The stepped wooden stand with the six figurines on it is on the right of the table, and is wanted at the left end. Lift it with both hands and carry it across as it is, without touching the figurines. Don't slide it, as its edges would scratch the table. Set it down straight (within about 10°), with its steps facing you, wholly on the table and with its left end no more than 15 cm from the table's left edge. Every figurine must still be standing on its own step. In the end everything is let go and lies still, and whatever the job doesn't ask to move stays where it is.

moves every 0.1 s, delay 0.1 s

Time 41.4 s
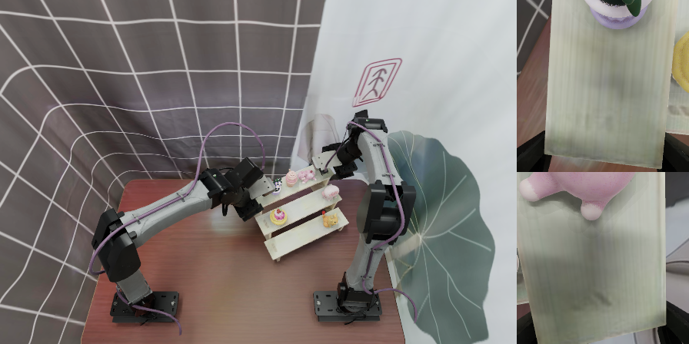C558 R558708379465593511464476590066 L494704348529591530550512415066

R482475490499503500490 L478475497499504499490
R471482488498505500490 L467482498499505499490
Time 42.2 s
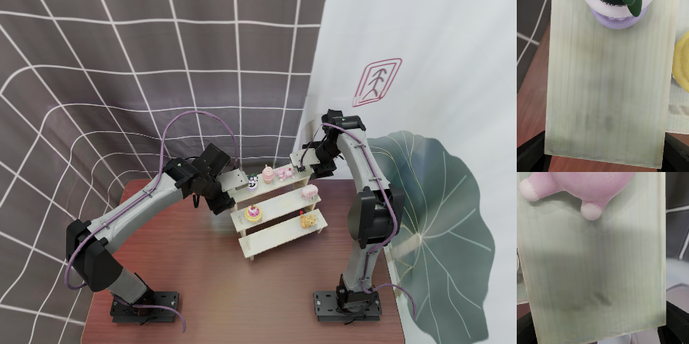C558 R540704376464593510470479593066 L474698349530592525545509411066

R470485487503508499490 L464493503504508497490
R466484487503508500490 L462492503505508498490
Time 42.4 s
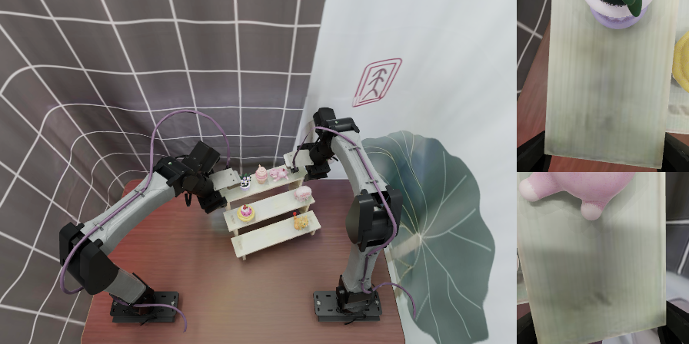C558 R534704375465593511473479594066 L468698350531592523542509410066

R465484487503508500490 L461491504505509498490
R469484487503508499490 L465492504505509498490
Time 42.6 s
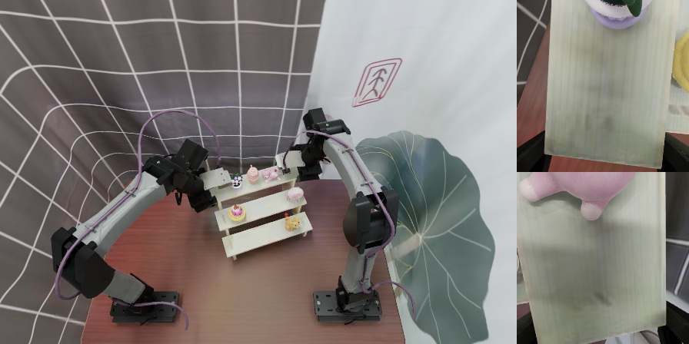C558 R527704374466593512476479595066 L459698351531592522539509408066

R467485486503508500490 L463492504505509498490
R466485486503508500490 L462493503505509498490
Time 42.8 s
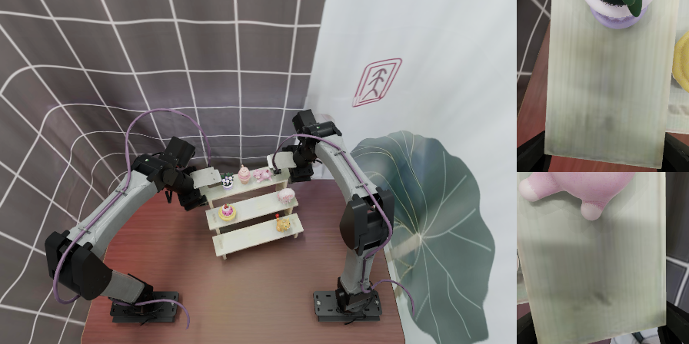C558 R521703372466593513479479595066 L453698351532592521536509407066

R469485486503508500490 L466493503505508497490
R467485486503508500490 L464492503505508498490
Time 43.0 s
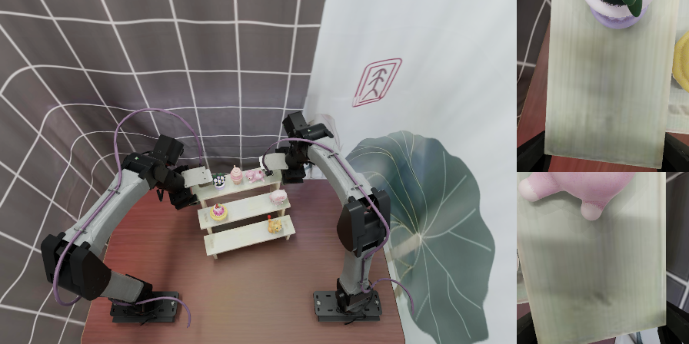C558 R517703371467593514481479596066 L448698352532592520534509406066

R466485487503508500490 L463492504505508498490
R468485489503507500490 L466492504505508498490
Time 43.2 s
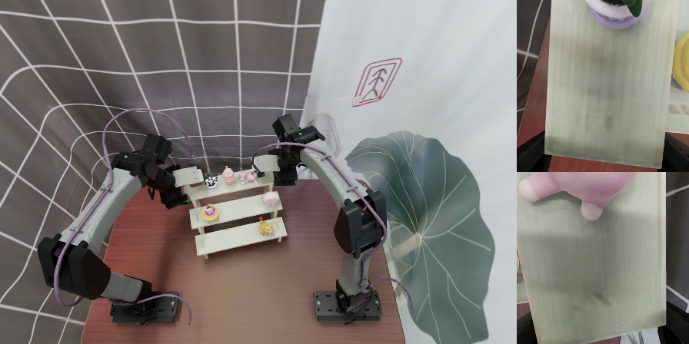C558 R511703369467593515484479597066 L442698352533592519531508405066

R466484491503507500490 L464492505505507498490
R463486492503506501490 L462492507505507498490
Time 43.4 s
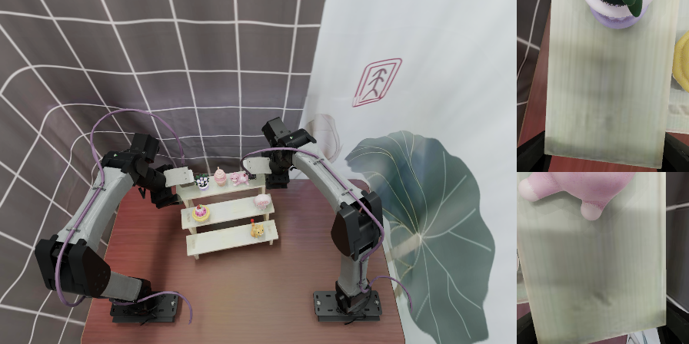C558 R505703367469594516487479597066 L436698352534592518528509404066

R465487493503506502490 L465492507504507499490
R464489493502507502490 L464493507504507499490
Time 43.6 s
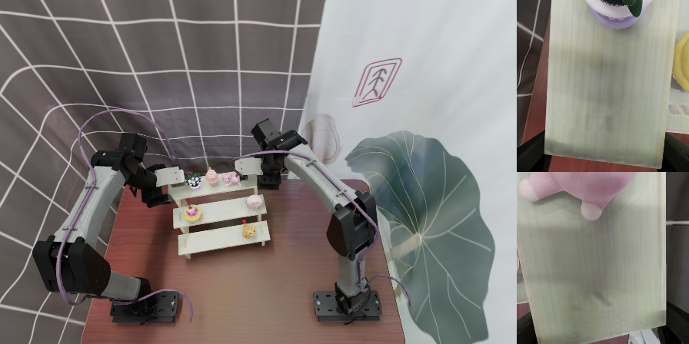C558 R499702366469594518490478597066 L429698353535592518525509404066

R463488493502507502490 L463493508504507499490
R465488494502506501490 L466493507504507499490
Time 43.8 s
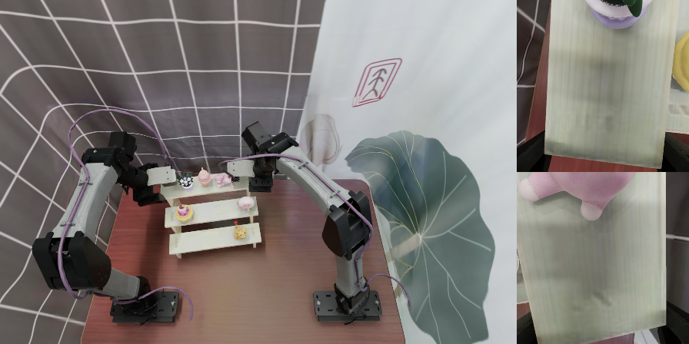C558 R494702365470594518493479597066 L423698354535592517522509403066

R464488492502507502490 L464493507504507499490
R463488490502507501490 L464493506503508499490
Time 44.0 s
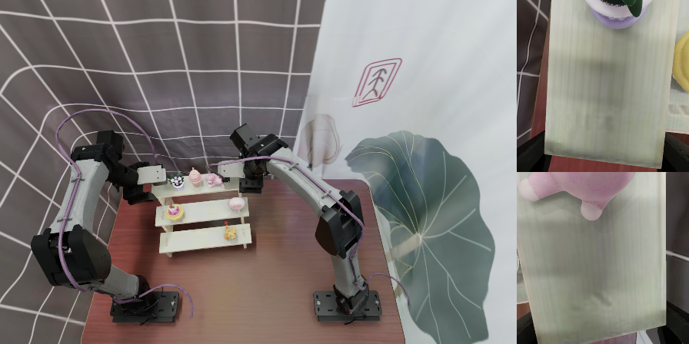C558 R487702364470593520495478597066 L416698354536592516520510402066

R470488491501506501490 L471493505503507499490
R470489492501506501490 L471493505503506499490
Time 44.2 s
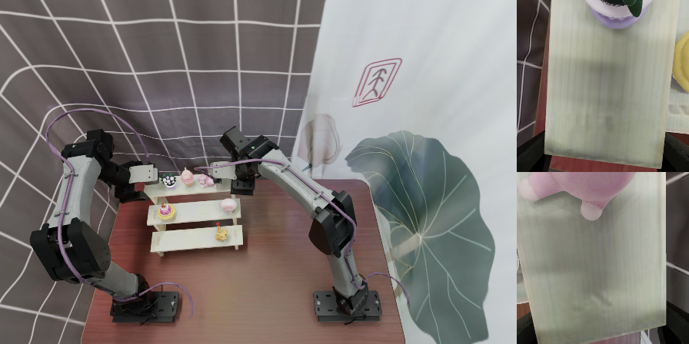C558 R481702363471593521498478598066 L410698355536592515517510402066

R470489491501505501490 L472494504503506499490
R471491490501505501490 L472495505503506499490
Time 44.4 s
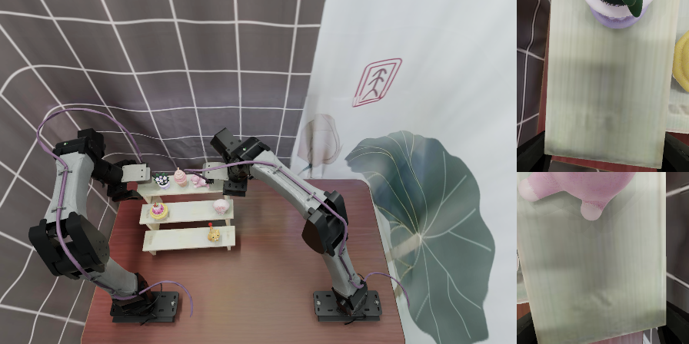C558 R476702362472593521500478598066 L405698356536592515515510402066

R473494491501505502490 L475498504503506499490
R482500492501504502490 L484504502503505499490
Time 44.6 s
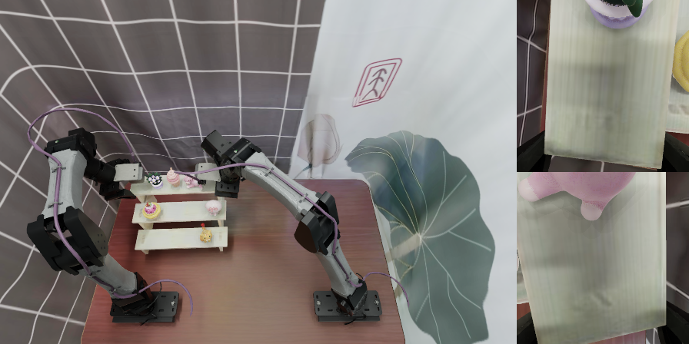C558 R471702361472593522503478597066 L400698357537592514512510401066

R488503493501503501490 L490508501503503499490
R493510496 L495513501503502499490
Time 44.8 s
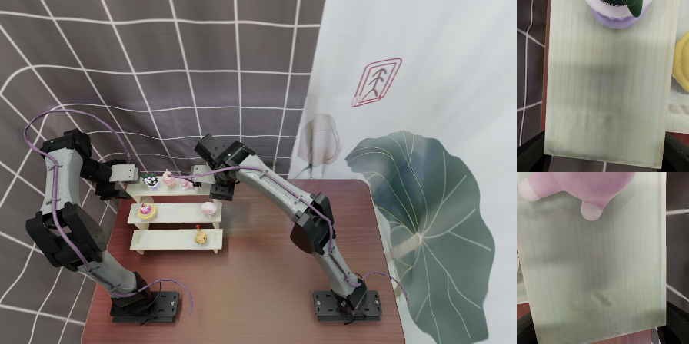C558 R468704360473593523505478597066 L397700357537592513510510401066

R496517498 L498521501503501499490
R498513499 L500517502503501499490
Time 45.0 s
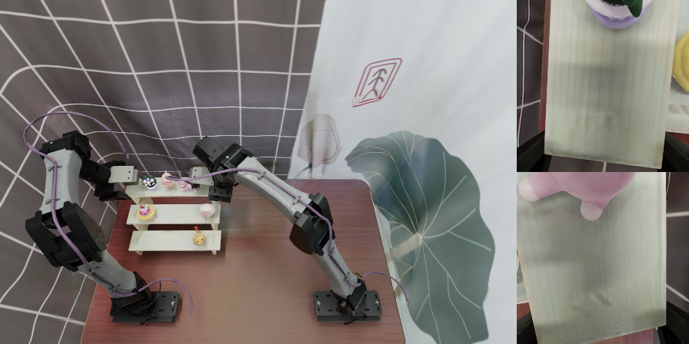C558 R467706359473594523505478597066 L396702357537592513510510401066

R500508499 L502514502503501498490
R501503500503500502490 L503510502504501497490
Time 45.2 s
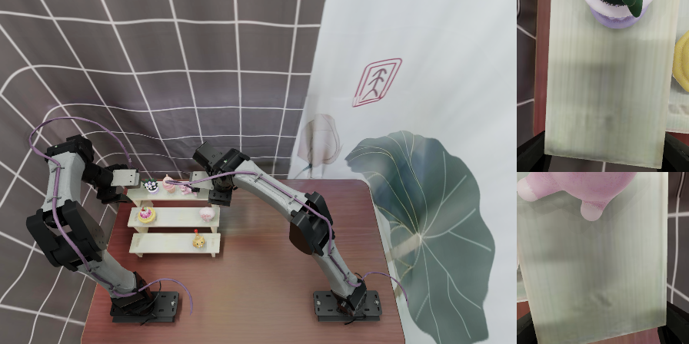C558 R467711359474594522506479598066 L395706357536593512509509401066

R502503499503500502490 L504512501504500497490
R503498498502500502490 L506508500503501496490
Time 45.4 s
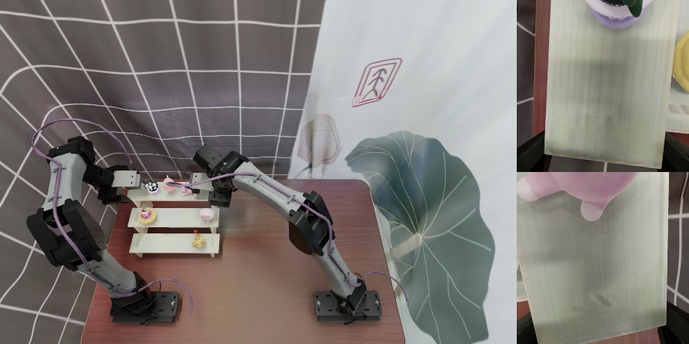C558 R466715359473594522506479598066 L395709357535593512509510401066

R504493498503500502490 L506505500503501495490
R504495498 L506506500503500496490
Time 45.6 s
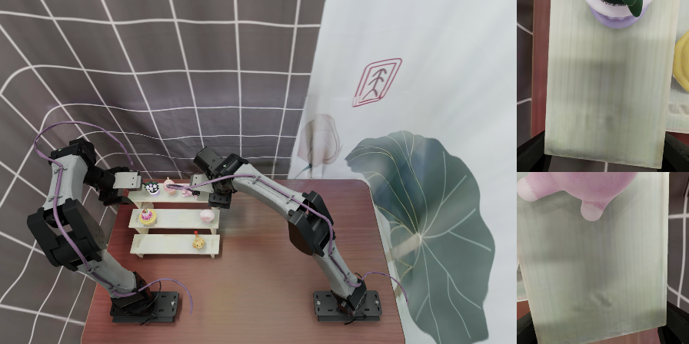C558 R466716359473594523506478597066 L395710358535593513508510401066

R504498499 L506509500502500496490
R504501499 L506510499502500496490
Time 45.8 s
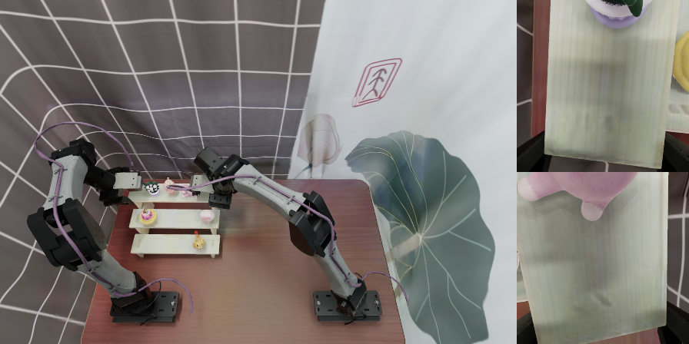C558 R466716359473593523506477597066 L395711357536593513508511401066

R504504499 L505511500502500497490
R504505499 L505511500502500497490
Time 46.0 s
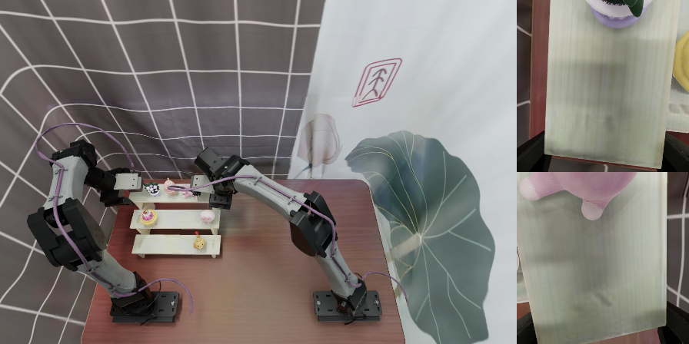C558 R466716359472593524506477597066 L395712357536592513509510401066

R504505499 L505508500502500497490
R505505499 L504506500
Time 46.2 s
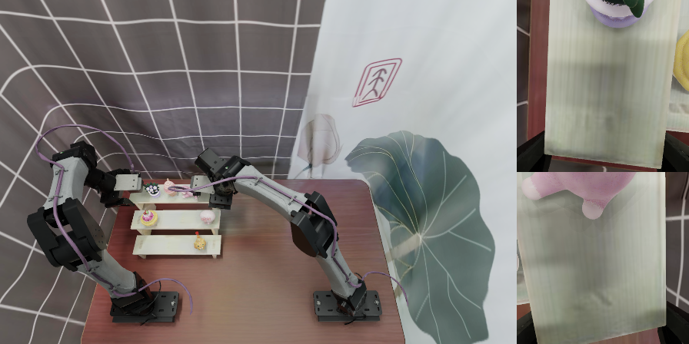C558 R466716359472593524505476597066 L395712357536592513509510401066

R505505499 L505506499
R505505499 L505506500
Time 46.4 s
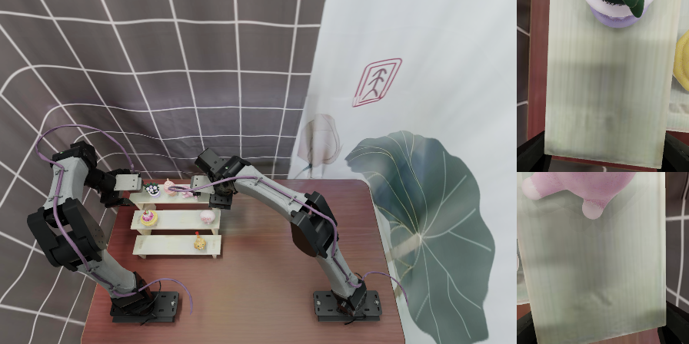C558 R466716359471593524505476597066 L395712357536592513509510401066

R504505499 L505507499
R503504500 L505506499
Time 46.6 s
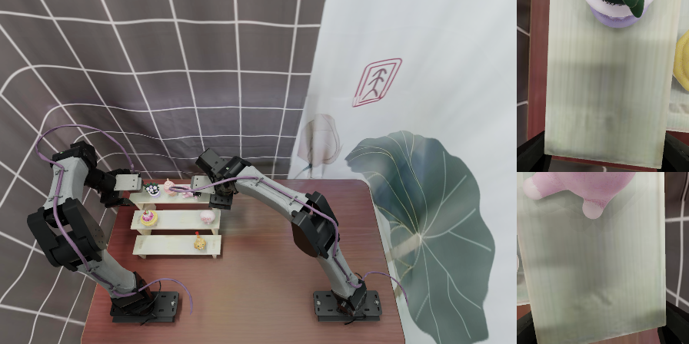C558 R466716359470592524505476597066 L395712357536592513509510401066

R504505500 L505506500
R504505500 L505507500
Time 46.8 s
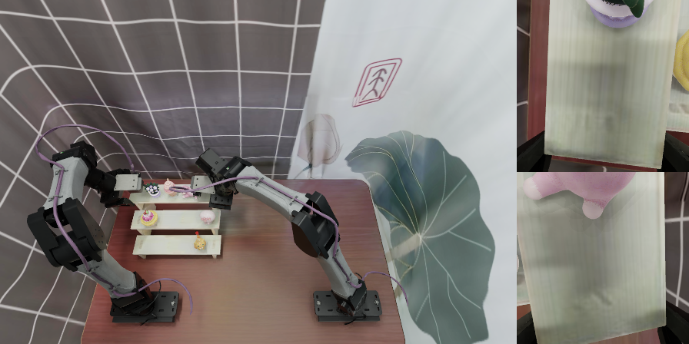C558 R466716359470592524505476597066 L395712357536592513509510401066

R504505499 L505506500
R505505499 L505506500
R505505499 L505506499
R505505499 L505506499
R505505499 L505506500
R502503499499500499490 L503503500501500499490
R500500500500500500490 L500499500500500500490
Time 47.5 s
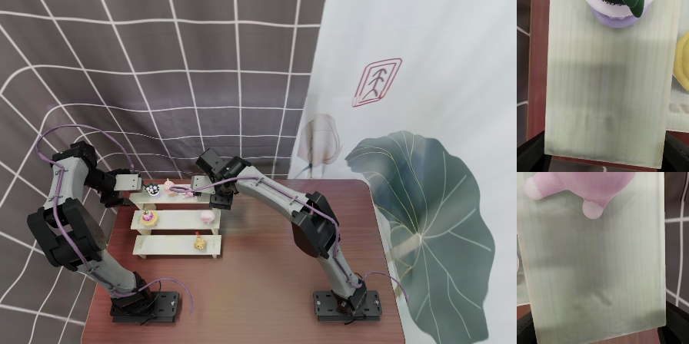C558 R466716359470592524505476597066 L395712357536592513509510401066

R499500501500500500514 L500499500500500500524
R499500501500500500514 L499499501501500500524
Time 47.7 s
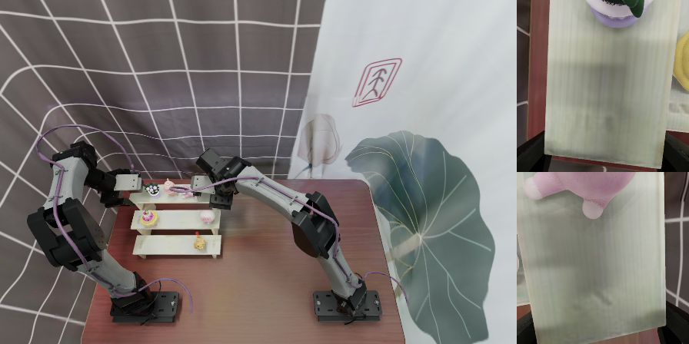C558 R466716359470592524505476597066 L395712357536592513509510401067

R499500501500500500513 L500499501501500500521
R497497503 L502500498
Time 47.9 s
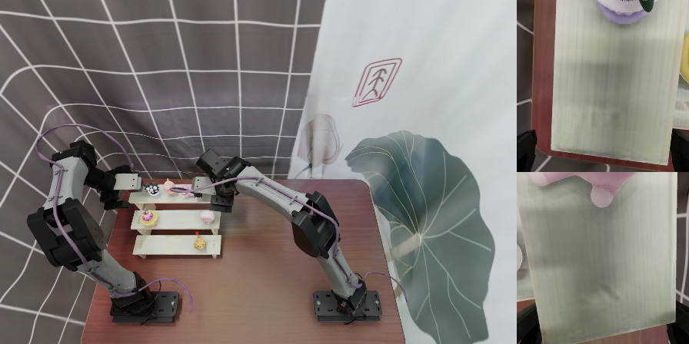C558 R467717358472593523505478597079 L394712358535592514509512401088

R495496505502500502500 L503500496
R495496505503500502500 L503500496
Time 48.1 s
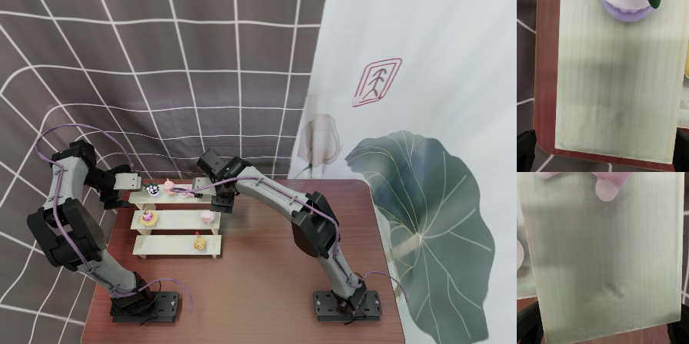C558 R467717357472593522505478597079 L394712359535593515509513401088

R498493505503500502500 L502497495498500499500
R502491505502500502500 L500494495498500500500
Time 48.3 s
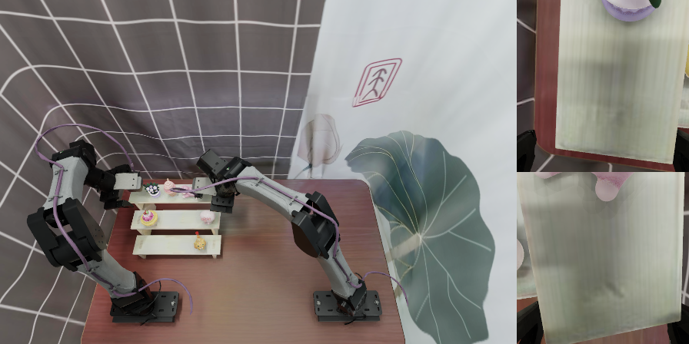C558 R468717357472594522505478597079 L394712359535593515509513401088

R511483504503500503510 L497484495498500503500
R520476504503500503510 L494476493498500505500
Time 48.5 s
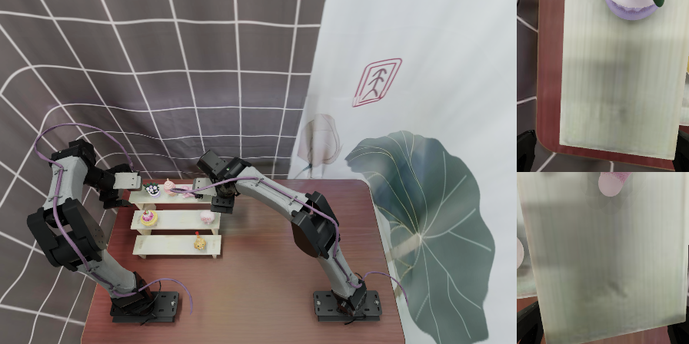C558 R468718357473594522504479598081 L393711359534593516509514401088

R526467504504500504505 L493472491497500506500
R526457507505500506500 L493472489497500506500
